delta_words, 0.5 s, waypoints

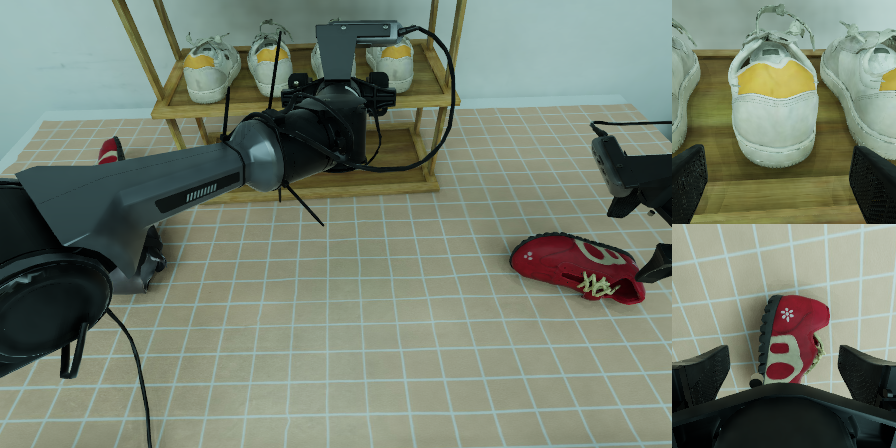R 378 395 329, -7 100 7, -11 6 -99, 98. L -2 274 525, 1 29 96, 100 0 -1, 77. Camera 496, -2 73 68, 100 2 0

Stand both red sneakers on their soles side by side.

R down 1 near 1 tipaway 0 open 1 L left 60 down 2 near 31 tipnear 8 ccw 4 tipright 1 open 1
